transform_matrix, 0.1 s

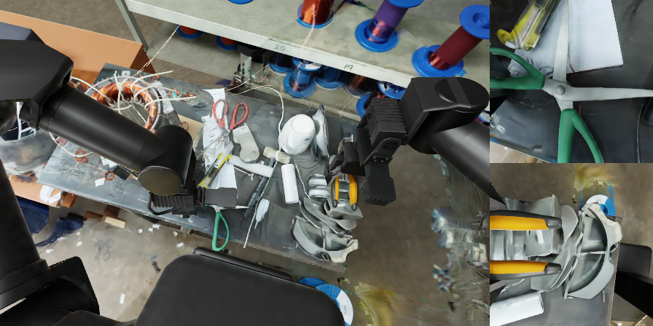R 391 -183 140, -25 -3 -97, -13 99 0, 68. L 253 193 28, 7 7 -99, -96 -25 -9, 12. Camera 165 11 751, 32 9 -94, 27 -96 0
right matrix: -0.958 -0.130 -0.254 0.391 -0.126 0.992 -0.032 -0.183 0.256 0.001 -0.967 0.140; gripper: 0.068
left matrix: 0.252 -0.965 0.073 0.253 -0.966 -0.247 0.072 0.193 -0.051 -0.089 -0.995 0.028; gripper: 0.012

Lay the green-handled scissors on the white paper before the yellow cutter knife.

right matrix: -0.958 -0.131 -0.254 0.391 -0.127 0.991 -0.033 -0.183 0.256 0.001 -0.967 0.141; gripper: 0.027
left matrix: 0.251 -0.966 0.069 0.250 -0.966 -0.246 0.075 0.194 -0.055 -0.085 -0.995 0.023; gripper: 0.000
